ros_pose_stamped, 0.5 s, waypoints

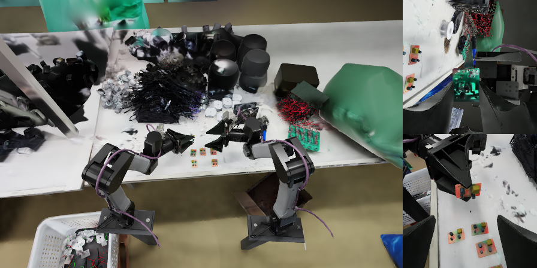R 334 -13 151, 7 100 -2, 97 -7 -22, 77. L 335 67 131, 68 -69 -24, 26 -8 96, 30. Camera -173 14 1003, 53 0 -85, 4 -100 2
right_pose: {position: {x: 0.3345, y: -0.0126, z: 0.1511}, orientation: {x: -0.573, y: -0.426, z: -0.456, w: 0.531}}
right_gripper: {position: 0.0770}
left_pose: {position: {x: 0.3353, y: 0.0671, z: 0.1310}, orientation: {x: 0.707, y: 0.345, z: 0.197, w: 0.585}}
left_gripper: {position: 0.0299}

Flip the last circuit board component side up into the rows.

right_pose: {position: {x: 0.3263, y: 0.0088, z: 0.1411}, orientation: {x: -0.562, y: -0.431, z: -0.433, w: 0.558}}
right_gripper: {position: 0.0774}
left_pose: {position: {x: 0.3214, y: 0.0571, z: 0.1330}, orientation: {x: 0.685, y: 0.342, z: 0.162, w: 0.622}}
left_gripper: {position: 0.0196}
